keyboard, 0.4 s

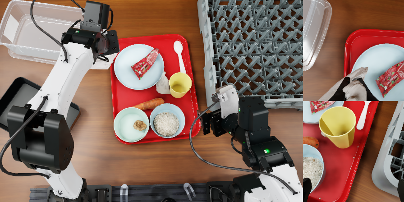R 194 747 212, -33 70 63, 91 7 40, 92. L -139 734 419, 3 87 48, 99 -10 12, 10. Camera 891, 1 95 30, 100 -1 0

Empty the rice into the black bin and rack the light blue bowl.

R> a11 f8 w1 k6 q4 l2 L> a38 r14 w22 i2 e1 j2 x10
